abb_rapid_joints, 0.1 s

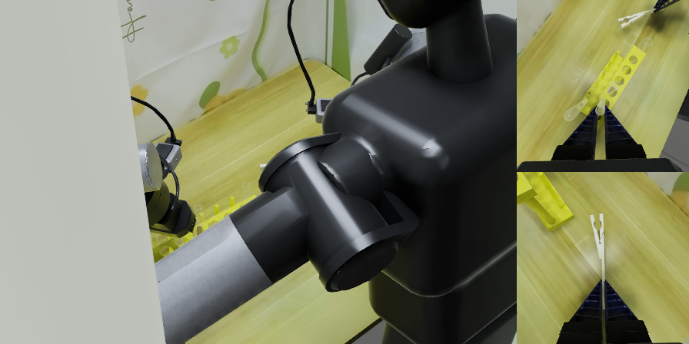R joints -12 -40 21 -118 -43 74 -107, 345 -156 57, 34 38 -86, 80 -60 5, 6. L joints -23 67 -26 -113 78 64 111, 348 201 122, 18 -45 -87, -85 -52 9, 14. Camera -439 667 1198, 54 -44 -72, -63 -77 0
T_ROB_R: MoveAbsJ [-12.2,-39.8,21.0,-118.3,-42.7,73.5,-107.3], vmax, fine, tool0;
T_ROB_R: g_MoveTo 5.9;
T_ROB_L: MoveAbsJ [-23.4,67.3,-25.8,-113.4,78.4,64.3,110.8], vmax, fine, tool0;
T_ROB_L: g_MoveTo 14.5;

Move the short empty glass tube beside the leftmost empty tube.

T_ROB_R: MoveAbsJ [-9.3,-40.7,23.0,-122.7,-41.7,73.9,-108.1], vmax, fine, tool0;
T_ROB_R: g_MoveTo 0.0;
T_ROB_L: MoveAbsJ [-23.7,67.2,-25.9,-113.1,78.7,64.5,111.4], vmax, fine, tool0;
T_ROB_L: g_MoveTo 0.0;
